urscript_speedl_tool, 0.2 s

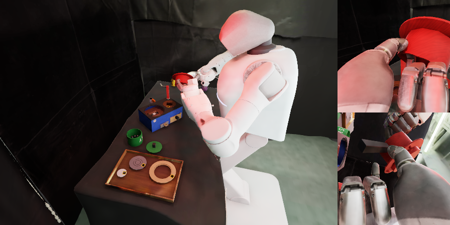R 125 564 1119, -27 11 -96, 90 -33 -29, 33, tips -46 -73 198, -44 -115 198, -24 -78 95, -3 -79 90, 15 -86 80. L 57 492 1023, -35 -41 84, 48 69 54, 1, tips -40 89 189, -41 98 188, -26 77 97, -6 78 92, 12 85 81. Camera 784, 0 58 82, 100 0 0

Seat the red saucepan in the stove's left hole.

speedl(in_tool([-0.002, 0.001, -0.015, 0.00, 0.00, 0.00]), a=5) # right
rq_move(159) # right
set_thumb([0.000, 0.000, 0.000]) # right
set_index([0.000, 0.000, 0.000]) # right
set_middle([0.000, 0.000, 0.000]) # right
set_ring([0.000, 0.000, 0.000]) # right
set_little([0.000, 0.000, 0.000]) # right
speedl(in_tool([0.000, 0.000, 0.000, 0.00, 0.00, 0.00]), a=5) # left
rq_move(255) # left
set_thumb([0.000, 0.000, 0.000]) # left
set_index([0.000, 0.000, 0.000]) # left
set_middle([0.000, 0.000, 0.000]) # left
set_ring([0.000, 0.000, 0.000]) # left
set_little([0.000, 0.000, 0.000]) # left
